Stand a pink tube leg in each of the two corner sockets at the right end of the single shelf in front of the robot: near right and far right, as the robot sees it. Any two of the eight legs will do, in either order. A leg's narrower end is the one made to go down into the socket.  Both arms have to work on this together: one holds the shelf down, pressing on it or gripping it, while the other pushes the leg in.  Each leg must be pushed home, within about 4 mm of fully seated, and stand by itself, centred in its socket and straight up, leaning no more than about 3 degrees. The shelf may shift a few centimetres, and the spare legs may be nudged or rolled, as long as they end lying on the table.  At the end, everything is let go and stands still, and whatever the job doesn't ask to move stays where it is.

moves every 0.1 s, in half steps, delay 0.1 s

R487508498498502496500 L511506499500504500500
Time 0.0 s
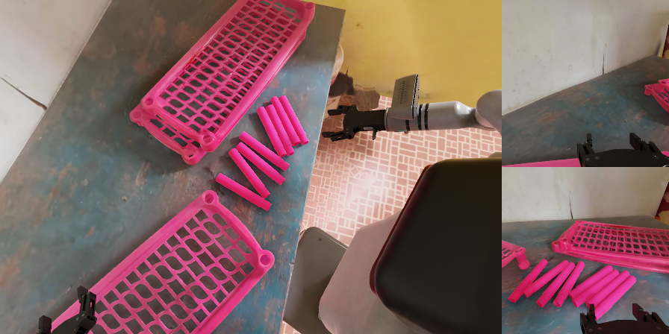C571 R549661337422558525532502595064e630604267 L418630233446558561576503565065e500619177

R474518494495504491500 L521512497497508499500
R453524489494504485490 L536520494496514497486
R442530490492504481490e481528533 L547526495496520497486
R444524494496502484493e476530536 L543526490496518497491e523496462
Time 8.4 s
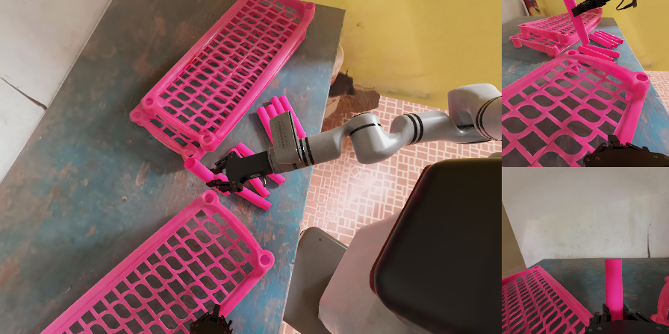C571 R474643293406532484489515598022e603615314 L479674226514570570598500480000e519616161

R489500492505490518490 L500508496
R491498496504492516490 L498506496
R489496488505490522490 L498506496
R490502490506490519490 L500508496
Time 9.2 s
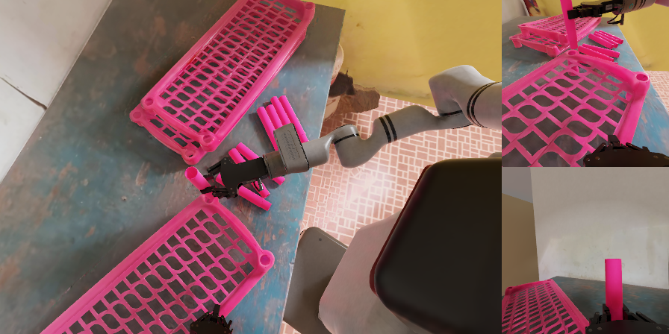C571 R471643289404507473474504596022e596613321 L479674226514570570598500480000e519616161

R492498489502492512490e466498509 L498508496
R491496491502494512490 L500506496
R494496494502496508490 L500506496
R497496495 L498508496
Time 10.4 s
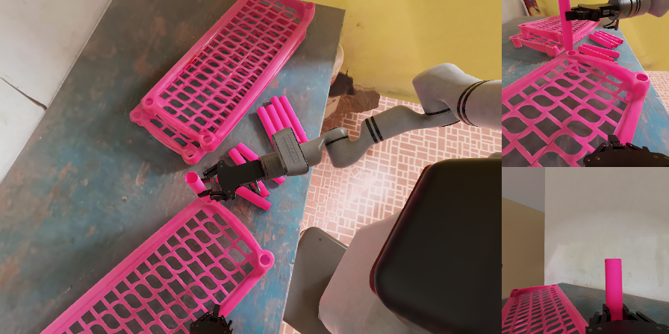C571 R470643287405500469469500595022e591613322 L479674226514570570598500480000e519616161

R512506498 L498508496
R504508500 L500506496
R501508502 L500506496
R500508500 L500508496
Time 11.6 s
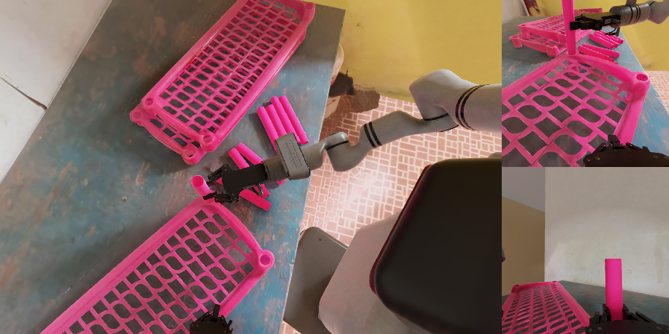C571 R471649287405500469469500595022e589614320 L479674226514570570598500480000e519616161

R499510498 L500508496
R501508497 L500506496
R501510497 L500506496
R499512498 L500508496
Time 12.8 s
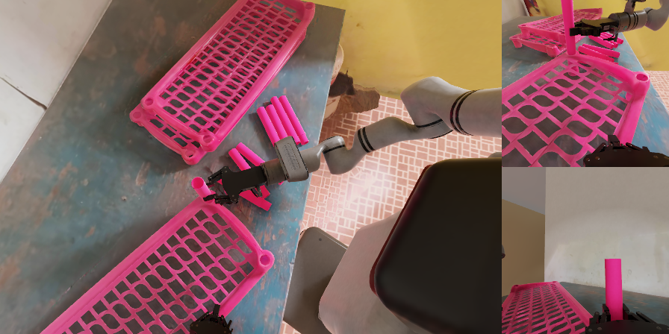C571 R471651287405498469469500595023e586616318 L479674226514570570598500480000e519616161

R504518498 L500508496
R503518496 L500506496
R503518496 L500506496
R504518498 L500508496
R502508499502500495520 L500508496
R502500499502500495520 L500506496
R503502501501500497516 L500506496
R500500504 L500508496
R508502507 L500508496
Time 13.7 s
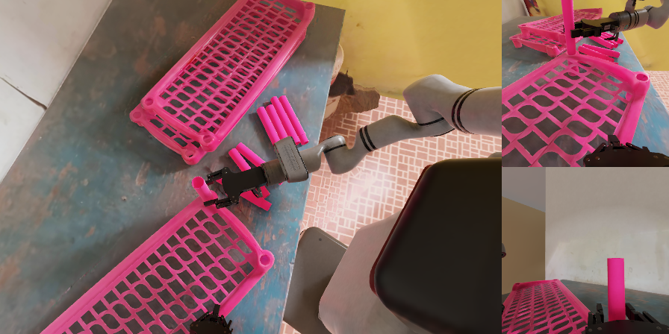C571 R471652287405500469469500595041e587615318 L479674226514570570598500480000e519616161

R517498507 L500506496
R537500514 L500506496
R549502519500502496500 L500508496
R546510525500508487500 L500508496
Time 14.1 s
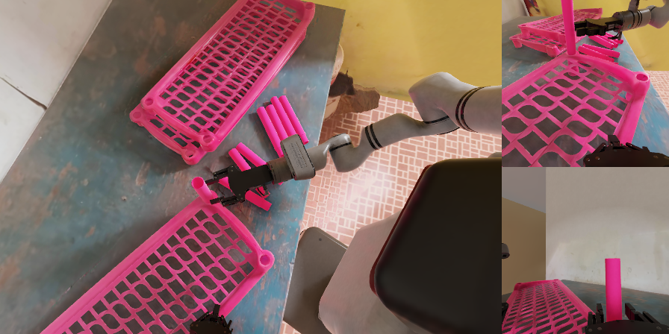C571 R477651288405500469469501595041e593614320 L479674226514570570598500480000e519616161

R538514527497512479500 L500506496
R530516529494516472500 L500506496
R524518532493518467500 L500508496
R523520530492518465500 L500508496
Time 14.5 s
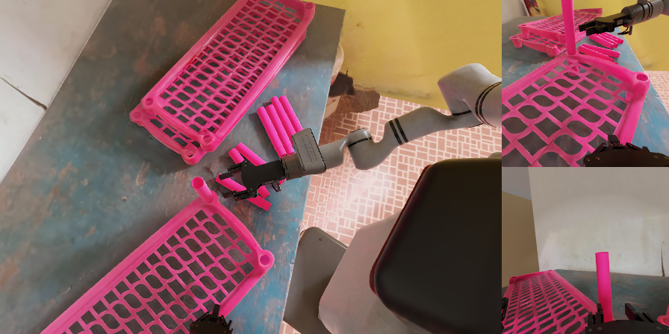C571 R482654292404515477478508597041e603611320 L479674226514570570598500480000e519616161

R523522529492518464500 L500506496
R522520524492518464500 L500506496
R523518522492518465500 L500508496
R522518520491518466500 L500508496
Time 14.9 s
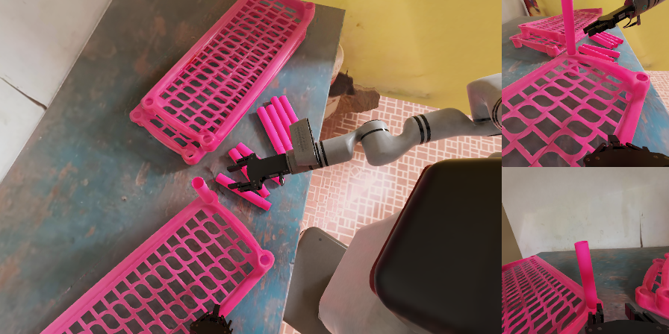C571 R486657298408538488494516598041e612612314 L479674226514570570598500480000e519616161

R519518519491518466500 L500506496
R519516519492518465500 L500506496
R519514519492518465500e458530464 L500508496
R517512518492516468500e446524484 L500508496
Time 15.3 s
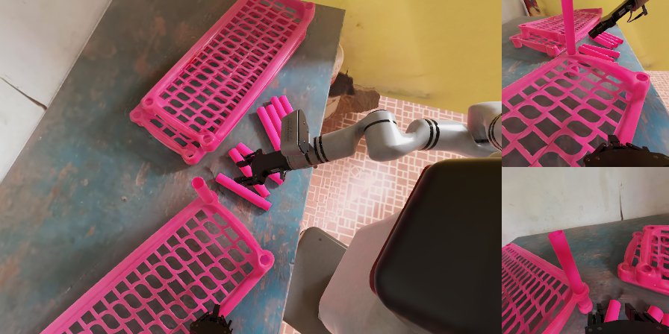C571 R491662303420560497512521597041e609617305 L479674226514570570598500480000e519616161

R515510515492516468500 L500506496
R514510517494516469500 L500506496
R514508517494514469500 L500508496
R517510518493516467500e421486559 L500508496
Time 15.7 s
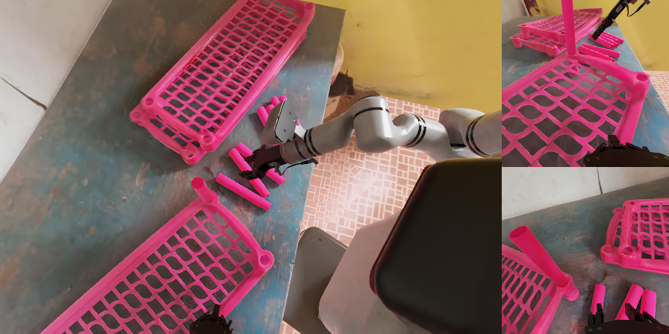C571 R496665308439579503532522592041e594620306 L479674226514570570598500480000e519616161

R516512516493516467500e420476566 L500506496
R517512523497512465500 L500506496
R517512523495514466500 L500508496
R513514516493514467500 L500508496
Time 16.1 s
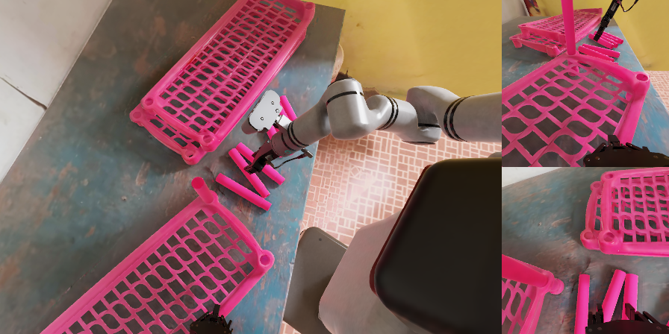C571 R499668312458591505547517587041e580617314 L479674226514570570598500480000e519616161

R512516514493516467500e429466528 L500506496
R511516512493514470500e437462527 L500506496
R510512515496510475500 L500508496
R508508511496510480500 L500508496
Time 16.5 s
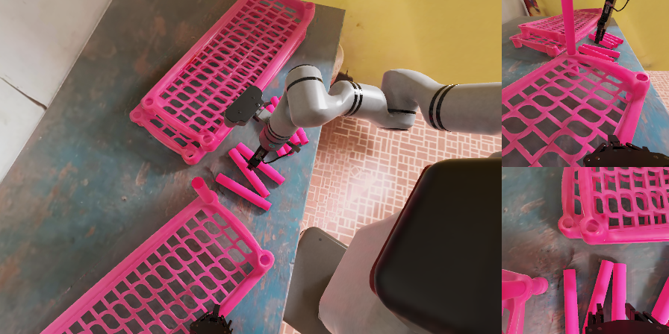C571 R502672315480598503559510580041e566611318 L479674226514570570598500480000e519616161

R505504504499504489500 L500506496
R502504504500504491500 L500506496
R507506505498506488500e480480513 L500508496
R505504504496506489500e479476516 L500508496
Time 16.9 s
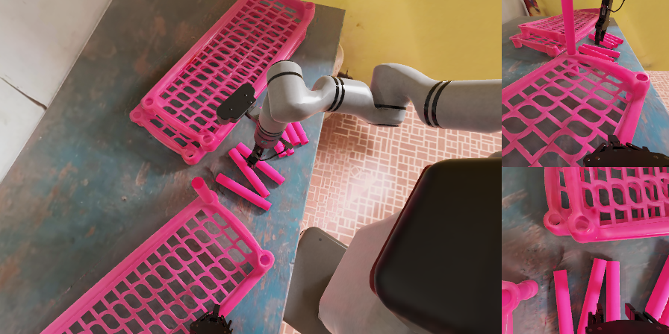C571 R503674316492600502565504576041e560607319 L479674226514570570598500480000e519616161

R503504510497506490500 L500506496
R505506509499506489500 L500506496
R504504507499504489500 L500508496
L500508496
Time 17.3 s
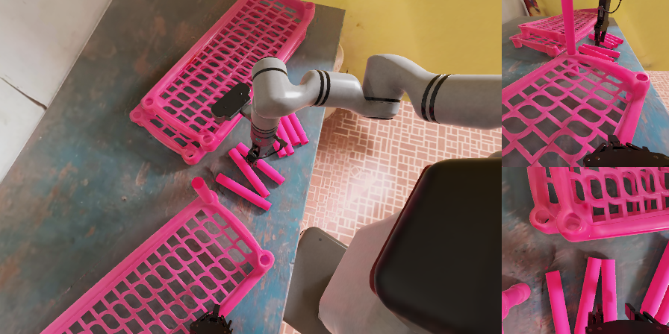C571 R504675317499600501567500574041e557604321 L479674226514570570598500480000e519616161

L500506496
L500506496
L500508496
L500508496
L500506496
L500506496
L500508496
R502514499 L500508496
R504526498 L500506496
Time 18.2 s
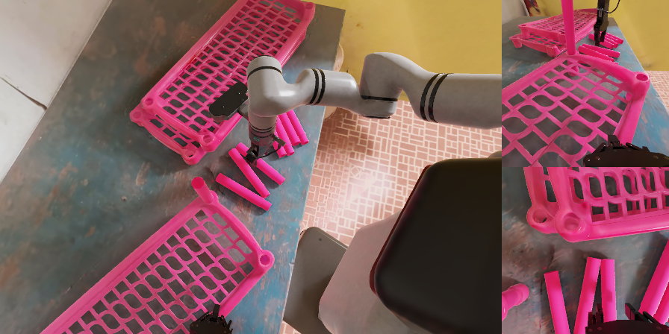C571 R504675318500600500568500574041e555604320 L479674226514570570598500480000e519616161

R505522497 L500506496
R503518496 L500508496
R501520497 L500508496
R501522497 L500506496
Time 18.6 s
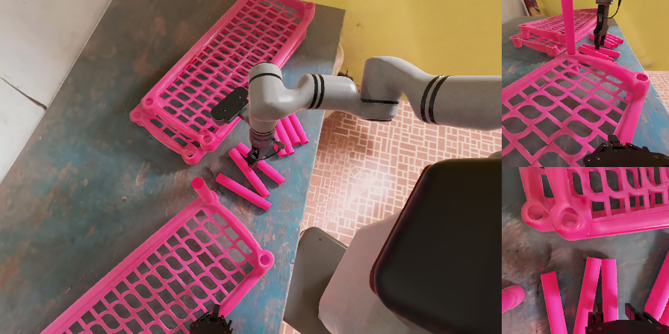C571 R505679317500600500568500574041e556605320 L479674226514570570598500480000e519616161

R502518499e504496507 L500506496
R502514499e504494511 L500508496
R499510503 L500508496
R499510503 L500506496
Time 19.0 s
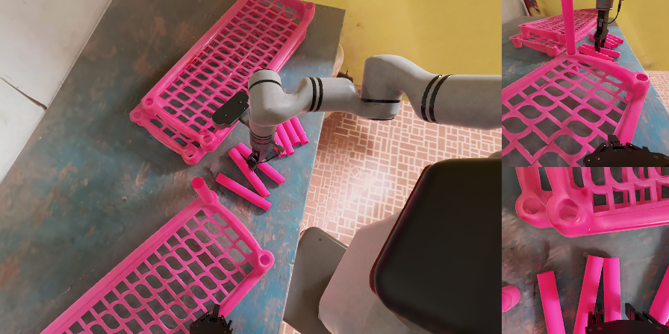C571 R505683317500600500568500574041e557605320 L479674226514570570598500480000e519616161

R499510498 L500506496
R501508497 L500508496
R502506499500500500460 L500508496
R500506500500500500460 L500506496
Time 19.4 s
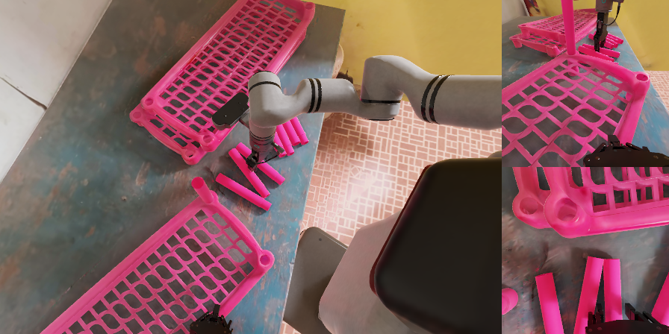C571 R505684317500600500568500574028e557605320 L479674226514570570598500480000e519616161

R502504499500500500473 L500506496
R502504499500500500479e501496506 L500508496
R502504499500500500479e501496506 L500508496
R502502499500500500480 L500506496
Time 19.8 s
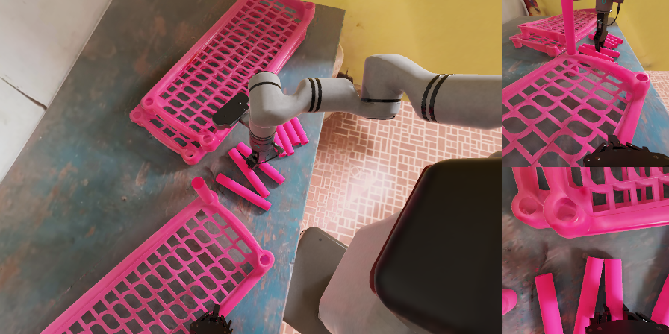C571 R505684317500600500568500574022e557604321 L479674226514570570598500480000e519616161

L500506496
L500508496
L500508496
L500506496
R501488497 L500506496
R501474497 L500508496
R495456491499494507490 L500508496
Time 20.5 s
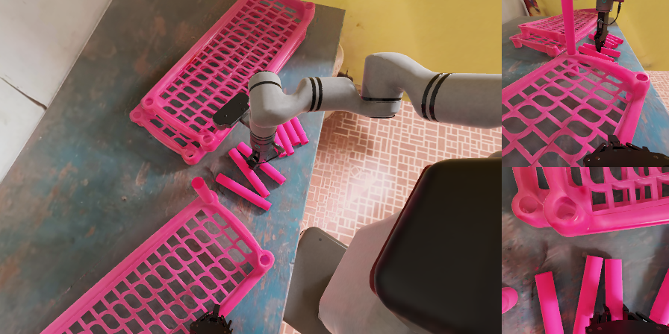C571 R505682317500600500568500573022e557604322 L479674226514570570598500480000e519616161

R492444486500490513490 L500506496
R495454473500486521490 L500506496
R492464465501482527490 L500508496
R494474460500482530490 L500508496
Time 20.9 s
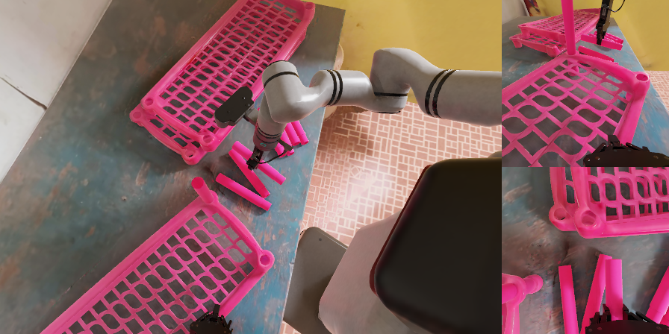C571 R503672312488599499560508579022e562605324 L479674226514570570598500480000e519616161

R491474459499480532490 L500506496
R493474458499480532490 L500506496
R492474456501480531490 L500508496
R492474456500480530490 L500508496
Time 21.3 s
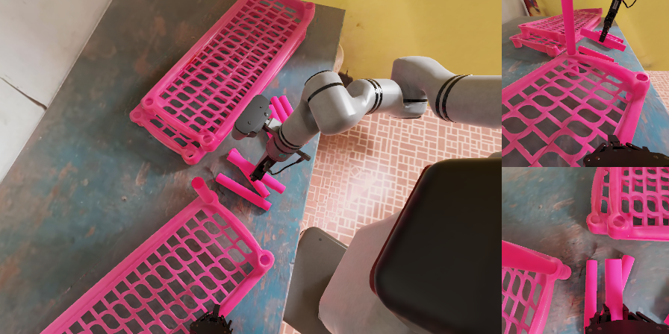C571 R501666302463593496542521588022e575610323 L479674226514570570598500480000e519616161

R490472457498480530490 L500506496
R493472458499480532490 L500506496
R496472455499480532490 L500508496
R496472452499482532490 L500508496
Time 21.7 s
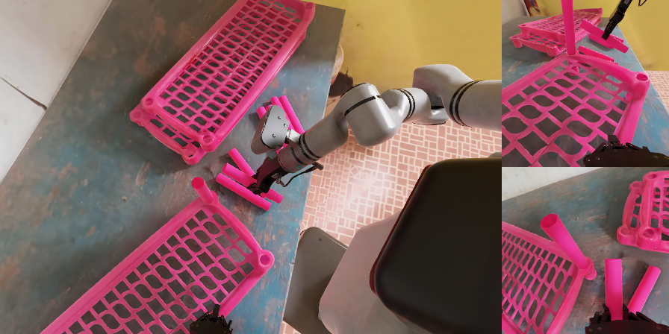C571 R499660292444582488521528594022e588613321 L479674226514570570598500480000e519616161

R497472454499482532490 L500506496
R501472452498480530490 L500506496
R504470452498480530490 L500508496
R504470450499482532490 L500508496
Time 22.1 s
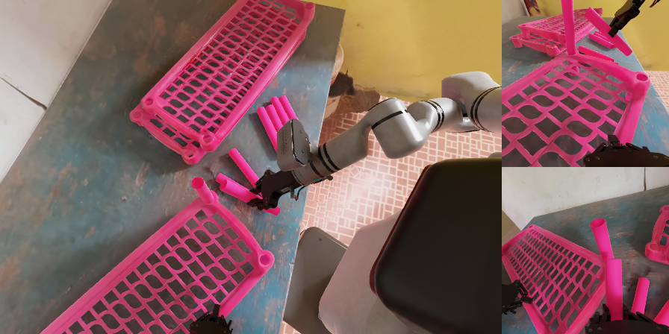C571 R498654283431569479502531595022e601613318 L479674226514570570598500480000e519616161

R506472449499482532490e565486478 L500506496
R507470446498480530490 L500506496
R510472447497482529490 L500508496
R511474446498480530490 L500508496
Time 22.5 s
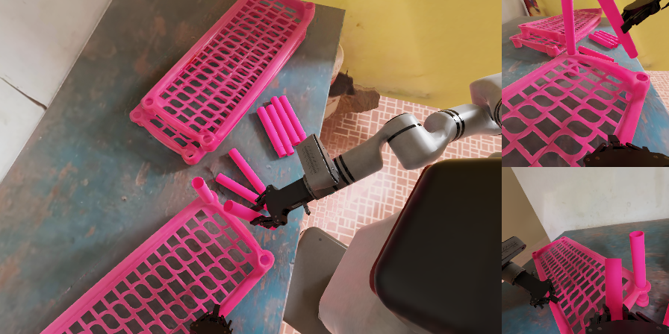C571 R499648271421551468480528594022e613610316 L479674226514570570598500480000e519616161

R513474445498480530490 L500506496
R514482454498480530490 L500506496
R512486459499480532490 L500508496
R512494468501480531490 L500508496
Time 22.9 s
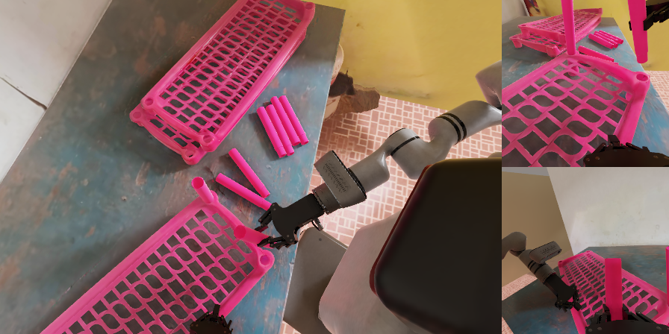C571 R501643260417532455460522589022e615605321 L479674226514570570598500480000e519616161

R511496469501480531490 L500506496
R507498483502486520490 L500506496
R505496484501488518490 L500508496
R505494479497486520490 L500508496
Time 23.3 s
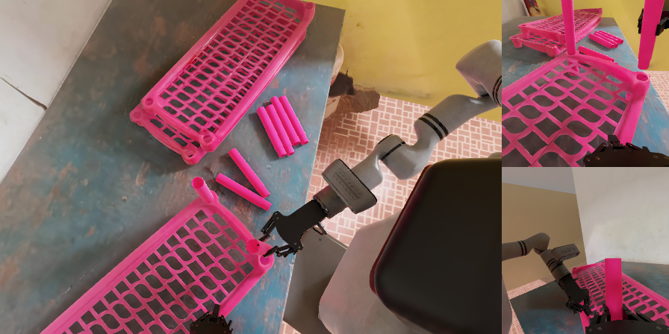C571 R503643256418518445447513584023e608603328 L479674226514570570598500480000e519616161

R506500478499486519490 L500506496
R502494483499492514490 L500506496
R503496485499492510490 L500508496
R503494485500492512490 L500508496
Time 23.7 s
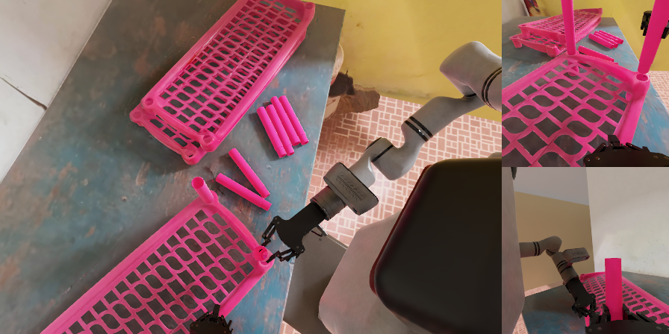C571 R504644253421509439440507579023e603605329 L479674226514570570598500480000e519616161

R504496486500492513490 L500506496
R505496484498492513490 L500506496
R503498485498490513490 L500508496
R502496487499492510490 L500508496
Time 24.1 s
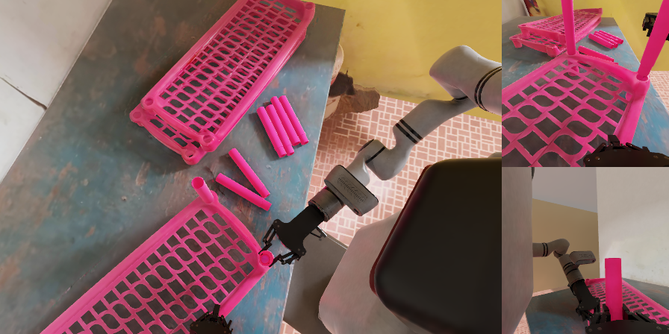C571 R505644250425502434434501576023e599606328 L479674226514570570598500480000e519616161

R501496490 L500506496
R502496492 L500506496
R503498496 L500508496
R501498497 L500508496
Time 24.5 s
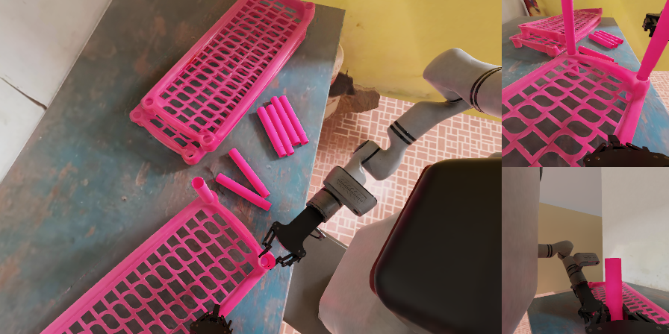C571 R505643250425500433433500575023e597607328 L479674226514570570598500480000e519616161

R503498496 L500506496
R503498496 L500506496
R503498496 L500508496
R501498497 L500508496
L500506496
L500506496
L500508496
L500508496
L500506496
R505502502 L500506496
R510502506 L500508496
R507508508 L500508496
R503512505 L500506496
R501510502 L500506496
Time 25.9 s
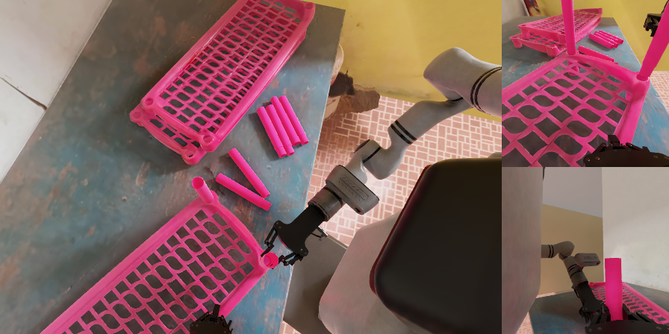C571 R506644250426500433433500574023e597607328 L479674226514570570598500480000e519616161

R500508500 L500508496
R500508500 L500508496
R500508500 L500506496
R500508500 L500506496
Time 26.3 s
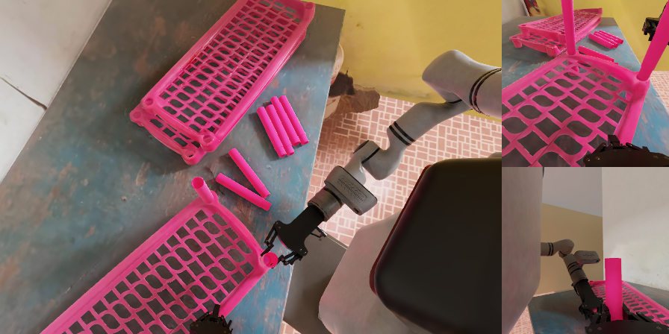C571 R506645250426500433433500574023e597608327 L479674226514570570598500480000e519616161

R500510500 L500508496
R500514500 L500508496
R502518499 L500506496
R502518499 L500506496
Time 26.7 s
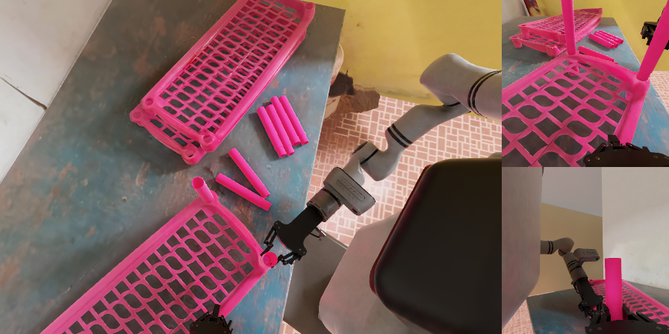C571 R506648251426500433433500574023e596609326 L479674226514570570598500480000e519616161

R502518499 L500508496
R502514499 L500508496
R501512497 L500506496
R501512497 L500506496
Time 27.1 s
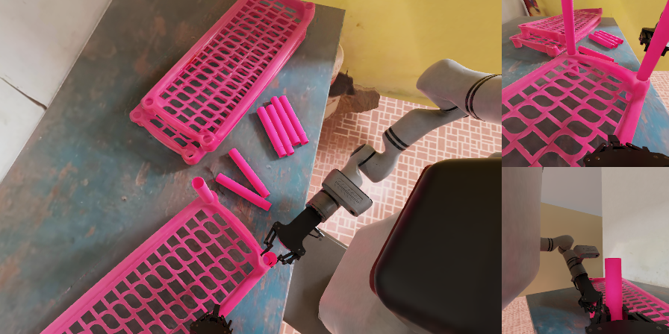C571 R506651251426500433433500574022e595610325 L479674226514570570598500480000e519616161

R502512499 L500508496
R502510499 L500508496
R502512499 L500506496
R502516499 L500506496
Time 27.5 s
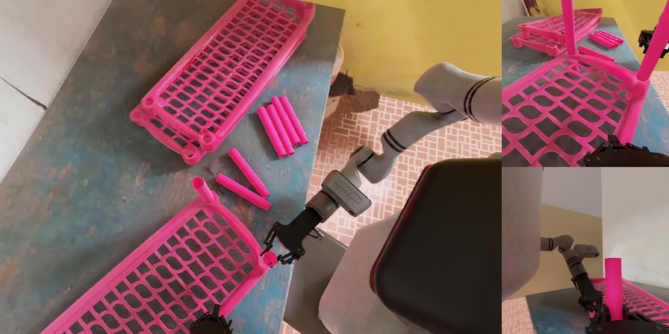C571 R506651251425498433433500575023e594611323 L479674226514570570598500480000e519616161

R502520499 L500508496
R502520499 L500508496
R502518499 L500506496
R502518499504500495490 L500506496
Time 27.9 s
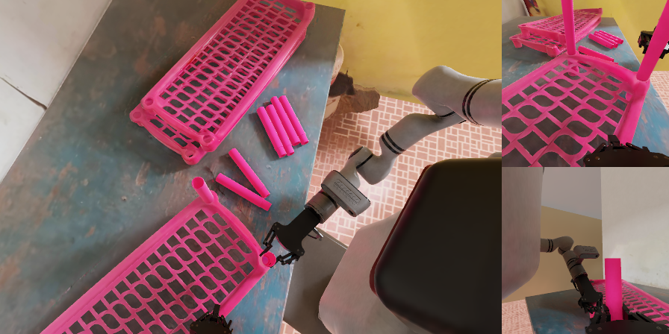C571 R506652250425497433433500575023e594612323 L479674226514570570598500480000e519616161

R504518498504500495490 L500508496
R504518500504500495490 L500508496
R504518500 L500506496
R504518500 L500506496
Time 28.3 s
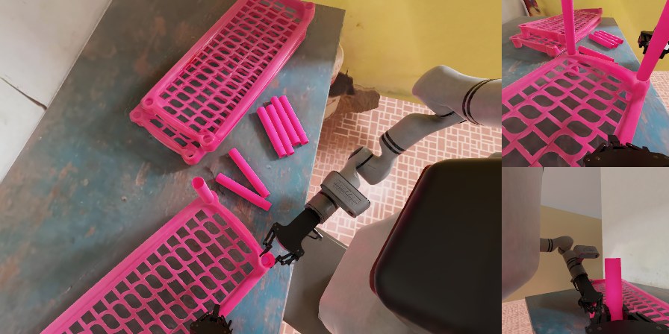C571 R506652250425497433433500575022e594612323 L479674226514570570598500480000e519616161

R504518500 L500508496
R503510501504500495529 L500508496
R503500501504500495529 L500506496
R501500502504500498523 L500506496
R499498503500500500506 L500508496
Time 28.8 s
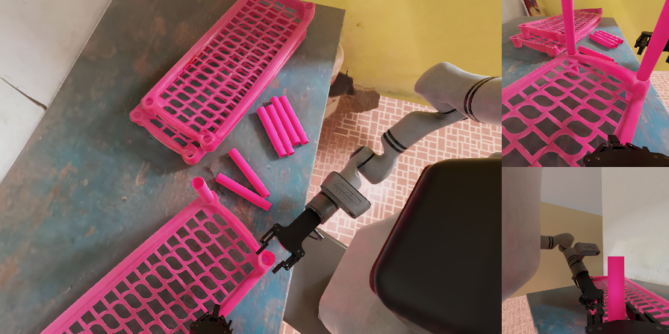C571 R506652250426500433433500574049e595611324 L479674226514570570598500480000e519616161

R509502513 L500496496
R520500521 L500482496
R534492534 L499462494
R541482537 L496452489
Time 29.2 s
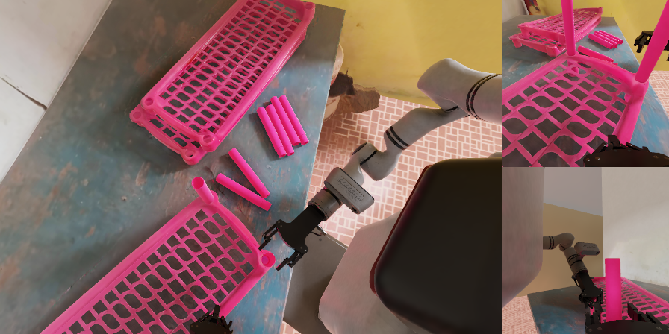C571 R509651252426500433433500574049e596609326 L479672226514570569598500480000e519616160

R538482536 L496456489
R535462535 L496450484
R535440535 L496438480
R522462524 L496460484
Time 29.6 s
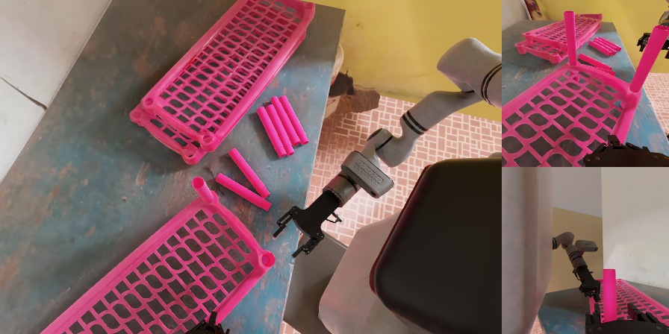C571 R516643259426499433433500574049e603603331 L478661224514570570598500480000e517614157

R508496514 L499490494
R500502504
hold
hold
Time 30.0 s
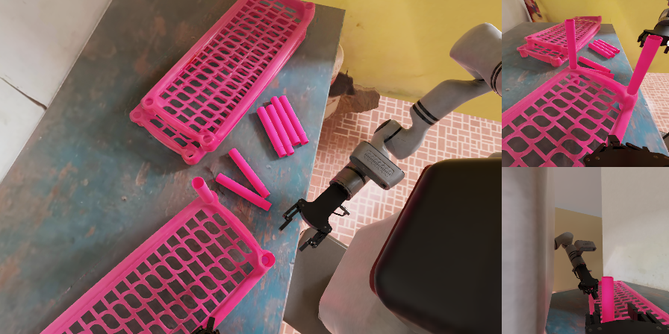C571 R518641261426500433433500574049e606598333 L478658222514570569598500480000e516613155

hold
hold
hold
hold
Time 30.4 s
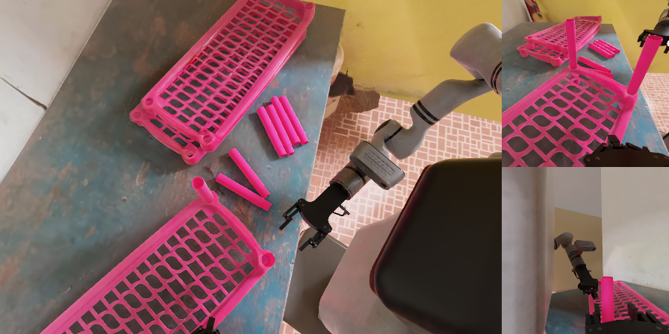C571 R518641261426500433433500574049e606598333 L478658222514571569598500480000e516613155

hold
hold
hold
hold
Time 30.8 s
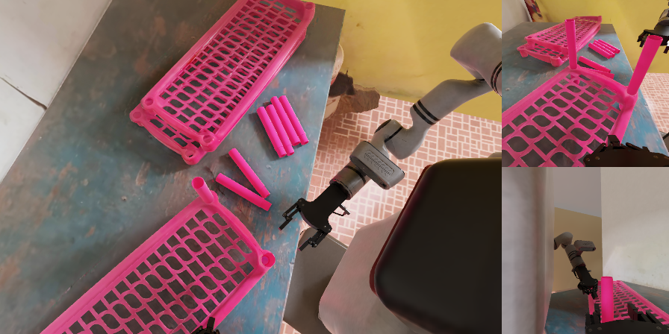C571 R518641261426500433433500574049e606598333 L478658222514571569598500480000e516613155

hold
hold
hold
hold
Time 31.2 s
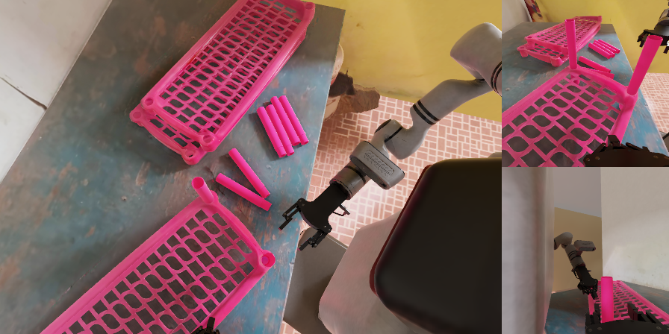C571 R518641261426500433433500574049e606598333 L478658222514571569598500480000e516613155

done
